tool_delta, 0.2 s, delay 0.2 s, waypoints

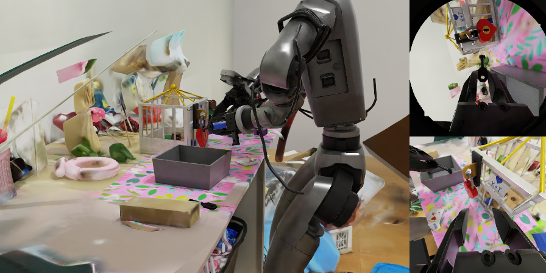R 43 277 1329, -66 52 -53, -62 1 78, 43. L 20 264 1156, -73 30 61, 13 94 -31, 17. Camera 368, 0 24 97, 100 0 0

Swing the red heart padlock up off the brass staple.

R493494536518503488492 L505505496507489526483
